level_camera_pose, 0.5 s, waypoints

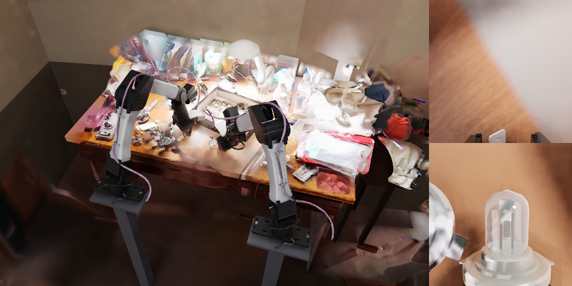R 34 1026 1070, -32 86 41, 79 0 61, 21. L -127 1017 1154, 15 98 9, 53 -1 -85, 21. Camera 1038, 0 68 73, 100 0 0
R508756517468586541579500561021 L468754538515598509553499415021

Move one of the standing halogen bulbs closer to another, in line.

R510751515469586541580500561014 L468745538516598509552499414015
